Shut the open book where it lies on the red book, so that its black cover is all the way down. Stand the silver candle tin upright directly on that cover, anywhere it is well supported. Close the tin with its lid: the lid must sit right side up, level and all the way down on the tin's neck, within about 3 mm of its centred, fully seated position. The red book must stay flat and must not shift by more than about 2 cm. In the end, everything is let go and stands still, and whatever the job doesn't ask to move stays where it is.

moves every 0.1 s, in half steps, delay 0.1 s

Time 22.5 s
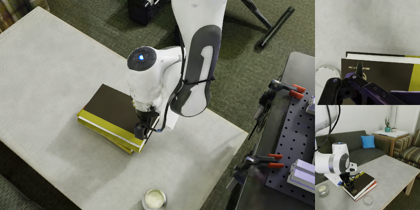C559 R495725360505600499458501409089e542560361

R514474423
R513474419496504499500
R514474415
R515476403496504499500
R514476421
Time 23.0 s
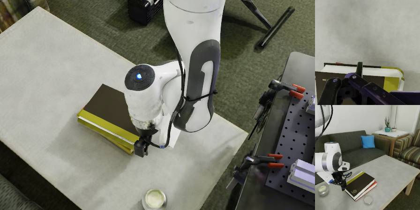C559 R496725346507600498458501409089e538559353

R513476417496504499500
R514476415496506499500
R514476405496506499500
R514476421496506499500
R514476415
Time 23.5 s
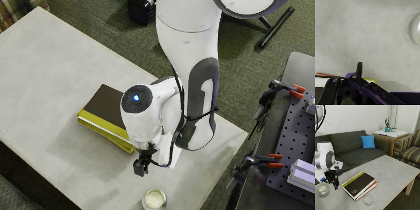C559 R496725332509600497458501409089e534559345

R515476411496504499500
R515476401496504499500
R515476419496504499500
R515488417494504498500
R515498419495506497500
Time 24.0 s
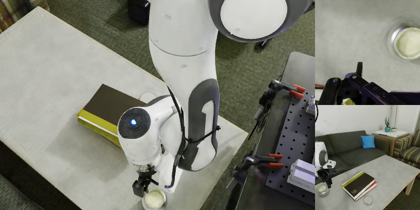C559 R497725318510599497458502409089e532559336

R517506420495506497500
R516506438497506497500
R512520455496504499500
R508528471
R505534481496506499500
